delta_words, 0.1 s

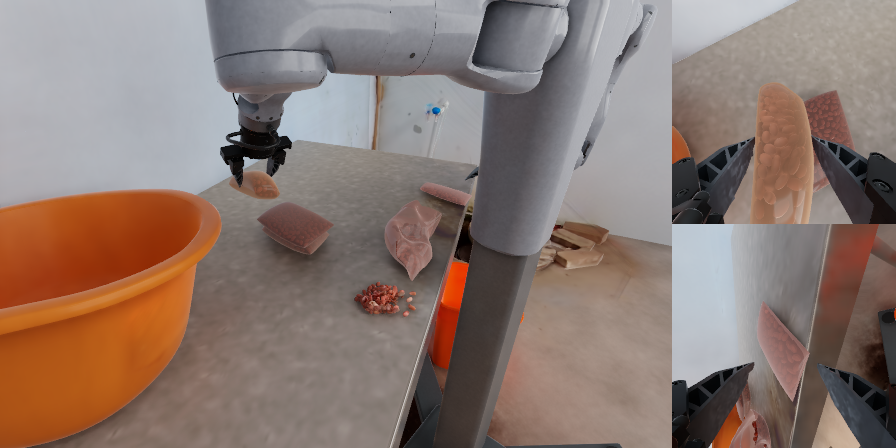R 411 452 1069, -84 51 21, 49 86 -13, 69. L -171 309 765, -23 91 33, 82 0 57, 62. Camera 486, 0 47 88, 100 0 0

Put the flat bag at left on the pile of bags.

R left 8 down 29 away 2 tipaway 0 open 1 L right 0 close 40
